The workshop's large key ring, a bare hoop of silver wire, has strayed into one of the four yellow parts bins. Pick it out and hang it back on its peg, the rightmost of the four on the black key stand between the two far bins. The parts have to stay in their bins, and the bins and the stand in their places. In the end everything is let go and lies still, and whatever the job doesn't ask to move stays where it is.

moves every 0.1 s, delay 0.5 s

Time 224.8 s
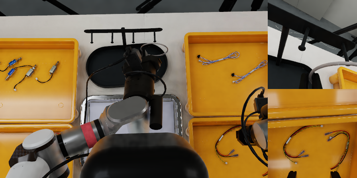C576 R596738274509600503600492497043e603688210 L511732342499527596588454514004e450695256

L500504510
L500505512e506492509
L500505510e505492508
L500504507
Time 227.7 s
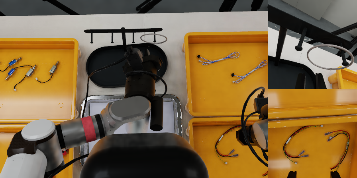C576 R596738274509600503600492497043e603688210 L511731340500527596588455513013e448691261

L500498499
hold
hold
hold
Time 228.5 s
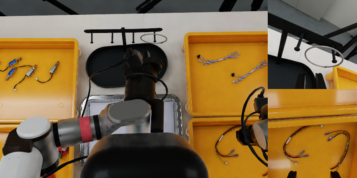C576 R596738274509600503600492497043e603688210 L511726337500527596588455513013e446690262

hold
hold
hold
hold
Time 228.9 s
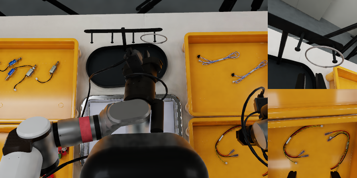C576 R596738274509600503600492497043e603688210 L511726337500527596588455513013e446690262

hold
hold
hold
hold
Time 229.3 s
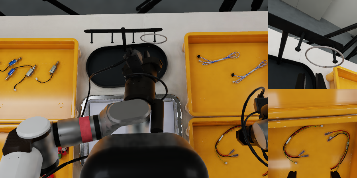C576 R596738274509600503600492497043e603688210 L511726337500527596588455513013e445690262

done
